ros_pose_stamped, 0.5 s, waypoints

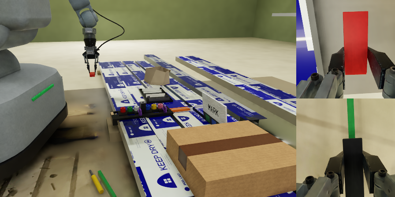R 5 -482 59, 23 14 -96, 50 -86 0, 22. L 68 554 142, 4 -20 -98, -98 -20 0, 28. Camera 379 -722 448, 1 94 -34, 100 -1 0
right_pose: {position: {x: 0.0053, y: -0.4822, z: 0.0593}, orientation: {x: -0.957, y: -0.258, z: -0.130, w: 0.036}}
right_gripper: {position: 0.0220}
left_pose: {position: {x: 0.0684, y: 0.5542, z: 0.1425}, orientation: {x: 0.769, y: -0.630, z: 0.078, w: 0.067}}
left_gripper: {position: 0.0277}

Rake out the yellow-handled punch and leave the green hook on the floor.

right_pose: {position: {x: 0.0057, y: -0.5102, z: 0.0329}, orientation: {x: -0.958, y: -0.256, z: -0.127, w: 0.034}}
right_gripper: {position: 0.0000}
left_pose: {position: {x: 0.0683, y: 0.5543, z: 0.1425}, orientation: {x: 0.769, y: -0.631, z: 0.078, w: 0.067}}
left_gripper: {position: 0.0149}
